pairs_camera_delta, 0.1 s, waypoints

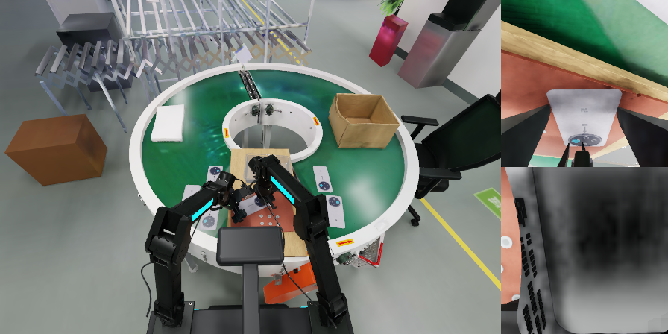R 52 150 978, -2 64 77, -41 -70 58, 20. L -44 178 962, 40 41 82, -45 -69 57, 74. Camera 922, 2 -64 -76

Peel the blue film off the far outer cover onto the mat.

R: position x=-1 y=+4 z=+5 rotation rx=-0.3 ry=+0.3 rz=+0.3 grip=-1 | L: position x=+4 y=-3 z=+3 rotation rx=+1.0 ry=+0.8 rz=-0.2 grip=-15
